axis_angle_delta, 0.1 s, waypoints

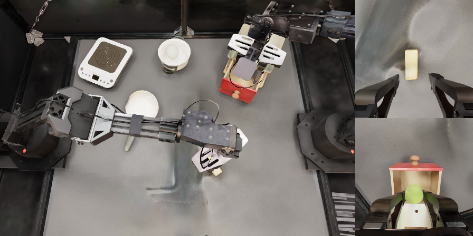R 192 -196 135, 0 -2 -100, 43 90 -2, 30. L -78 -93 80, -1 -2 -100, 54 -84 1, 44. Camera -202 1 766, 35 3 -94, 1 -100 -3

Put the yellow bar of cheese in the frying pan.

right position: 0.2 0.3 1.0; rotation: 0.87 -0.20 0.46 1.0; gripper: 0.0
left position: -0.5 0.2 -0.9; rotation: 0.89 0.19 -0.41 1.1; gripper: 4.4
